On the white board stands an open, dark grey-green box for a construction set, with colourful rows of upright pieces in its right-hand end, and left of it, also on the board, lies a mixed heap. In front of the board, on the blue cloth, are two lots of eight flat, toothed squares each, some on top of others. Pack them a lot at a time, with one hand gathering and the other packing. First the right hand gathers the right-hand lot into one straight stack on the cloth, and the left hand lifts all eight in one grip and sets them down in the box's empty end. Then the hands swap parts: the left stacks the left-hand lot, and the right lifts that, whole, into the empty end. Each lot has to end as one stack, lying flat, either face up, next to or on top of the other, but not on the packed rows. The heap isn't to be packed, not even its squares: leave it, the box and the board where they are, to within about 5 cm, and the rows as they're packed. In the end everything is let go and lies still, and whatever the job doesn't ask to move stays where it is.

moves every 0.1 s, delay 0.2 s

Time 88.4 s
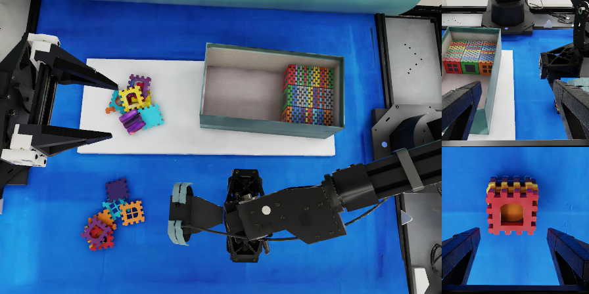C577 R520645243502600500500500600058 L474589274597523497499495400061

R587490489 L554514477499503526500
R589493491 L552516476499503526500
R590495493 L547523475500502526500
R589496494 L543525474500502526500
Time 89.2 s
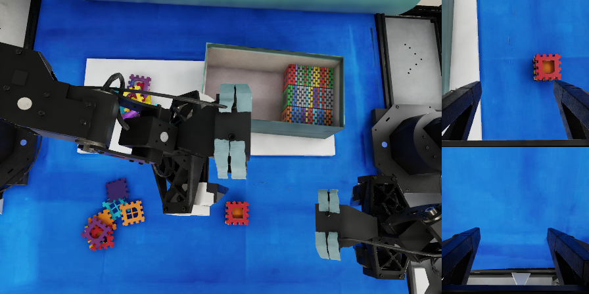C577 R576634239499600499502501600058 L512611258555583492499491400061

R530504502502498498500 L517540473504500525500
R516506503502498499500 L512540473504501524500
R508506504 L505536476504501522500
R506506503 L501531480504500519500
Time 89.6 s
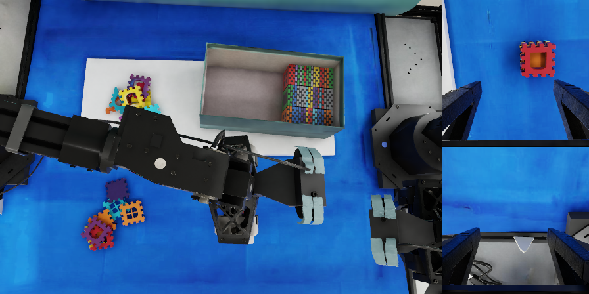C577 R588633239500600498500502600058 L520632249523597496501495400061

R505506503503499498500 L498517485503500513500
R504506503503499498500 L498506489503500508500
R504505503 L500492494
R503504502 L502485497
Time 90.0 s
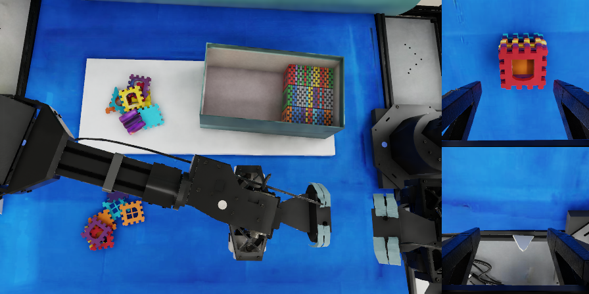C577 R589633239500600499500501600058 L519645244502600500501500400061

R502503501 L503480498499500497500
L502480499499500497500
L503479499499500496500
L503480499499500496500
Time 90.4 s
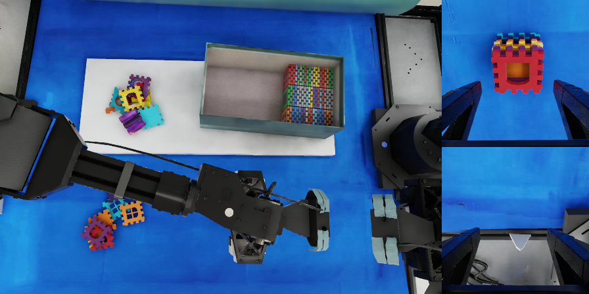C577 R589634240501600500499500600058 L519648243499600501501501400061

L503481499499500497500
L503482499499500497500
L502485499
L501491499
L501495500
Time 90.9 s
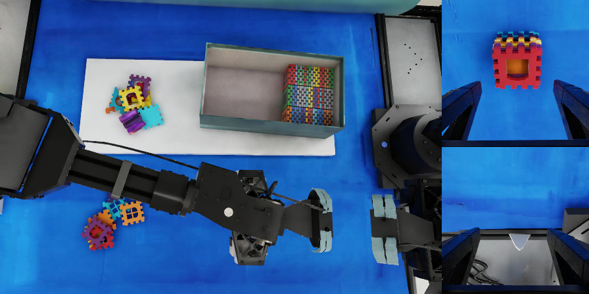C577 R589634240501600501499499600058 L519644242501600500501500400061

hold
hold
hold
L498511501
